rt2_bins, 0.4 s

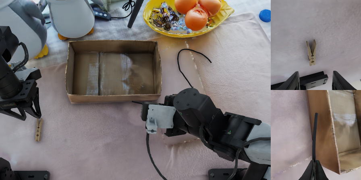R 196 -74 63, 49 50 -71, 85 -9 53, 3. L 174 265 63, -43 -26 -87, 4 -96 26, 41. Camera -2 25 709, 36 -6 -93, -1 -100 5

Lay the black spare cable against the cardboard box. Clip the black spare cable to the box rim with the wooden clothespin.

0 128 128 128 128 128 128 255 135 123 126 158 145 121 136
